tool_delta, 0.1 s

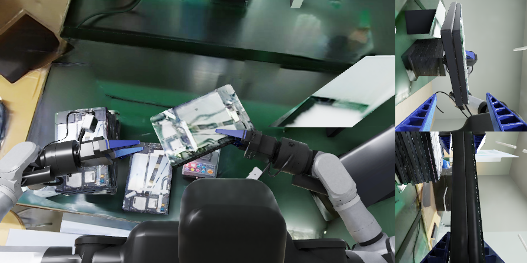R 56 907 289, -97 1 24, -1 -100 0, 28. L -156 902 256, 97 0 24, 0 -100 -1, 61. Camera 1242, 0 95 31, 100 0 0

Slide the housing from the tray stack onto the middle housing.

R509502497499508501472 L500499503500500500499
